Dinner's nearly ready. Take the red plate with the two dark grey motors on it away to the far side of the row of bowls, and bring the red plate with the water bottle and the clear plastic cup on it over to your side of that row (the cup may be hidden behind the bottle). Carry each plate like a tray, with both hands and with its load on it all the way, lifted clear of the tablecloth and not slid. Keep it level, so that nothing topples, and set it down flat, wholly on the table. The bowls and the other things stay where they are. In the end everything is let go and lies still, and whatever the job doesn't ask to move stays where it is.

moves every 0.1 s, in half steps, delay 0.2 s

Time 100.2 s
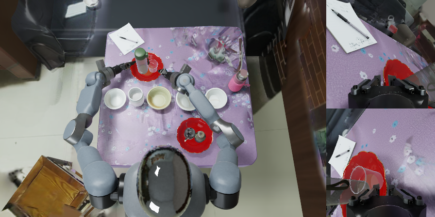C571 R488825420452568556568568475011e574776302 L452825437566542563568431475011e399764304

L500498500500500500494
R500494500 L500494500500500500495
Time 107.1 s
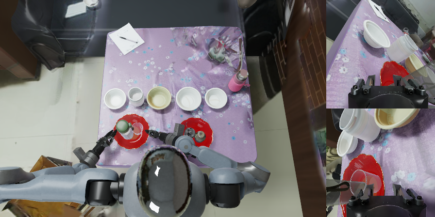C571 R474822325438569537573568497041e603779258 L427818326543543579573432498041e357705250

R557452532506502502500 L511392559490508501500
R559454532508502501500 L517398563490508503500
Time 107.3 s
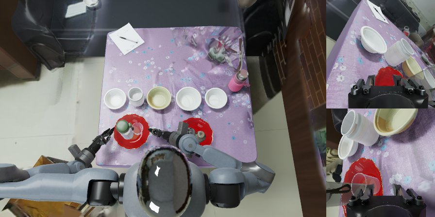C571 R480817327438568538573568497041e608774258 L425807329544548576574432500041e359689251

R559456532508502501500e541456483 L523404568490510503500
R562460529506504500500e541454479 L529408570488512503500
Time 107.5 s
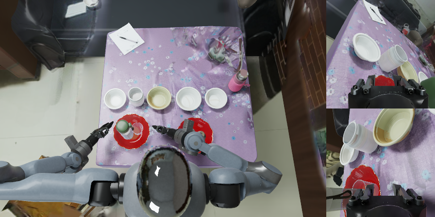C571 R485813330438567540573569498041e612771257 L426799333545551573574433501041e362680250

R564464525506504500500 L536410574486512505500
R566466525508502501500 L542414575486512505500
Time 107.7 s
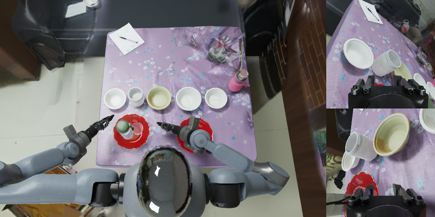C571 R493808334438566543573569499041e617764255 L429788341548556567575433502041e366671248

R570472521506504502500 L551422570488512505500
R572476519506504500500 L553430568488512505500
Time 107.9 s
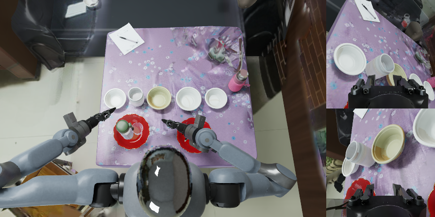C571 R498805336438564545572569500041e621759254 L433782347550560563575434503041e368669247

R573478512506504500500 L566446555488510503500
R577482508506504500500 L570458547490508501500
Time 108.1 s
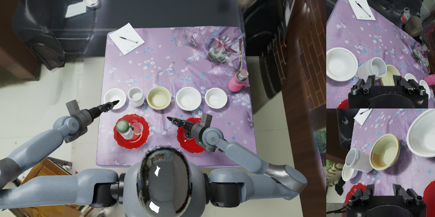C571 R505802339439563548572570501041e626750252 L438775353551564557577436503041e367670247

R578488500506504500500e537372479 L590482523488508501500
R578492496506504500500e528352494 L599496513488508501500
